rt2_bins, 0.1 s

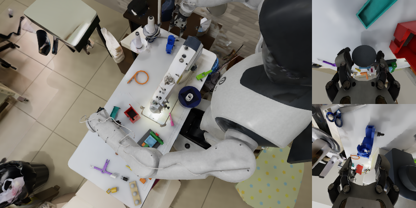R 479 -360 161, 18 32 -93, -94 -23 -26, 71. L 501 368 64, -6 2 -100, -45 -89 1, 71. Camera 237 308 1017, 12 -21 -97, -87 -50 0

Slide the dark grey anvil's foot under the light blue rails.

0 128 128 128 128 128 128 103 128 133 134 120 115 124 193
